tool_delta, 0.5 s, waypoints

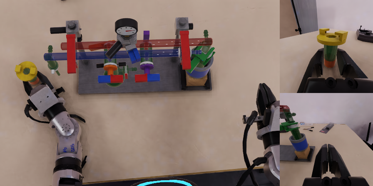R 260 765 235, -8 15 98, 100 0 8, 3. L -271 888 305, -59 -1 81, 81 -1 59, 27. Camera 927, 0 96 28, 100 0 0

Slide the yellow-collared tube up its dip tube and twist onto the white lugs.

R500500500501500500499 L537499500500498500473
